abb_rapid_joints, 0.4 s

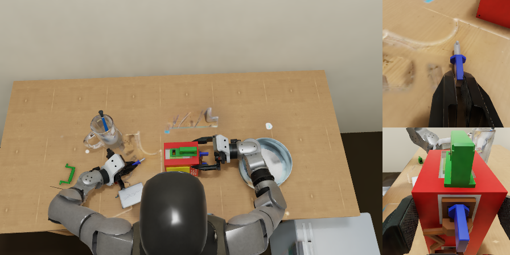R joints -33 -34 27 33 37 -18 78, 259 -47 116, 0 99 -13, 100 0 -2, 72. L joints -48 59 -110 37 -78 -48 -31, 267 153 11, 45 -74 -51, -85 -52 0, 6. Camera -42 -15 1046, 39 -3 -92, -4 -100 1
T_ROB_R: MoveAbsJ [-32.8,-34.2,27.0,32.8,37.0,-17.8,78.2], vmax, fine, tool0;
T_ROB_R: g_MoveTo 72.0;
T_ROB_L: MoveAbsJ [-48.0,59.3,-109.9,36.5,-77.6,-47.5,-30.6], vmax, fine, tool0;
T_ROB_L: g_MoveTo 5.6;

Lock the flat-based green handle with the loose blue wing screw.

T_ROB_R: g_MoveTo 31.8;
T_ROB_L: MoveAbsJ [-49.9,61.9,-110.6,32.4,-76.2,-46.4,-29.5], vmax, fine, tool0;
T_ROB_L: g_MoveTo 0.0;
